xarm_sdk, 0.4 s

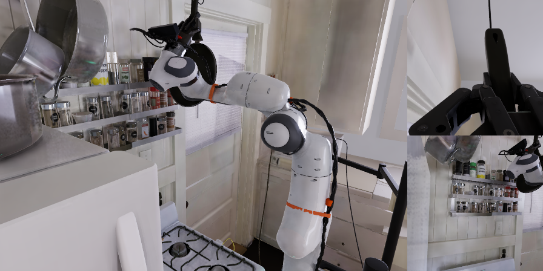R 541 -100 1013, 1 -65 76, -100 1 2, 26. Camera -179 746 837, 60 -75 -28, -78 -62 0
arm.set_servo_cartesian([541.1, -100.0, 1012.8, 1.9, -40.5, 88.4])
arm.set_gripper_position(246)

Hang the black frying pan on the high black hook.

arm.set_servo_cartesian([540.5, -107.5, 1008.4, 1.7, -40.5, 88.8])
arm.set_gripper_position(1)
